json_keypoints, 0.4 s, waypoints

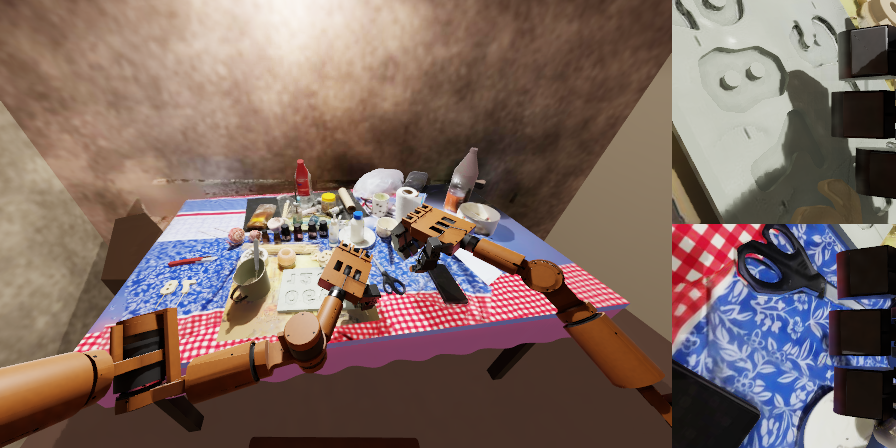R 594 -237 136, -13 -3 -99, -97 20 12, 43, tips -133 -54 130, -144 -102 127, -120 -130 127, -97 -155 115. L 561 -55 31, -1 17 -99, 89 45 7, 46, tips -132 58 130, -151 121 124, -115 138 127, -90 162 116. Base. Camera 82 -1 637, 82 0 -57, 0 -100 1
{"right": {"points": [609.3, -234.2, 255.2, 623.9, -243.7, 132.5, 563.1, -231.1, 140.2], "thumb": [-133.2, -54.0, 130.2], "index": [-143.9, -102.4, 127.1], "middle": [-119.8, -129.6, 126.6], "ring": [-96.7, -154.8, 114.6]}, "left": {"points": [561.8, -75.4, 148.8, 590.0, -40.1, 32.9, 531.1, -69.8, 28.4], "thumb": [-131.8, 58.2, 130.5], "index": [-150.7, 121.4, 124.4], "middle": [-114.5, 137.8, 126.9], "ring": [-89.9, 162.1, 115.6]}, "base": [0.0, 0.0, 0.000]}

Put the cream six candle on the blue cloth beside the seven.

{"right": {"points": [609.3, -234.2, 255.2, 623.6, -243.7, 132.5, 563.5, -231.1, 140.1], "thumb": [-133.5, -54.4, 129.7], "index": [-144.2, -102.5, 126.6], "middle": [-119.8, -129.7, 126.9], "ring": [-95.9, -154.1, 114.4]}, "left": {"points": [562.8, -74.4, 181.9, 590.5, -38.9, 66.0, 532.1, -68.4, 61.5], "thumb": [-131.7, 57.7, 130.9], "index": [-150.8, 121.4, 124.5], "middle": [-114.7, 138.0, 126.9], "ring": [-90.0, 162.2, 115.6]}}
